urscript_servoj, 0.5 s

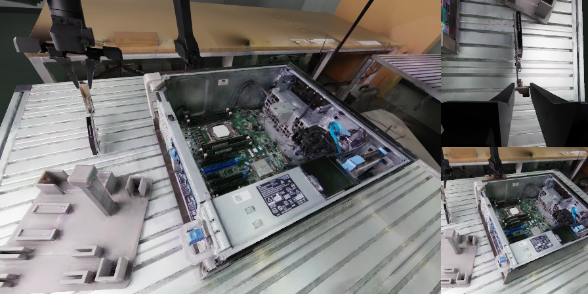R joints -41 100 78 -54 -19 -72, 317 -201 120, 39 9 -92, 53 -84 14, 18. Camera 678 157 398, -66 2 -75, -13 98 14
servoj([-0.7118, 1.7372, 1.3577, -0.9406, -0.3286, -1.2631])
rq_move(203)

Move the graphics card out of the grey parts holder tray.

servoj([-0.7415, 1.7171, 1.2833, -0.8547, -0.3930, -1.2346])
rq_move(255)
